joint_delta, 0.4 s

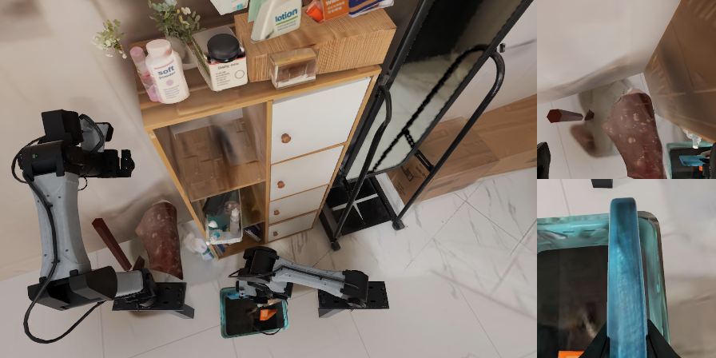R joints 76 184 62 67 -10 -14, 57 29 221, -2 59 -81, 100 5 0, 19. L joints 13 77 99 -83 5 10, 280 359 864, 48 2 -88, 3 -100 0, 98. Camera -138 -42 1548, 48 -1 -88, -1 -100 1

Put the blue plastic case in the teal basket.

R489586608469457500481
